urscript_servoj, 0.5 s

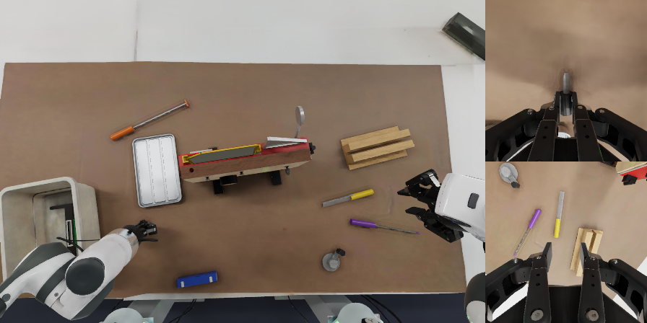R joints 15 -27 -9 -125 -2 105 -104, 438 -356 334, 8 3 -100, 91 39 9, 39. L joints -41 -20 28 -167 34 157 130, 356 320 22, 17 4 -98, -17 99 1, 16. Camera 451 16 885, 13 -3 -99, -1 -100 3
servoj([0.2642, -0.4727, -0.1538, -2.1871, -0.0391, 1.8277, -1.8127]) # right
rq_move(142) # right
servoj([-0.7087, -0.3465, 0.4807, -2.9199, 0.5922, 2.7348, 2.2669]) # left
rq_move(209) # left

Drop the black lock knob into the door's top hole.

rq_move(140) # right
servoj([-0.7586, -0.5584, 0.4920, -2.9047, 0.5616, 2.5147, 2.2993]) # left
rq_move(254) # left
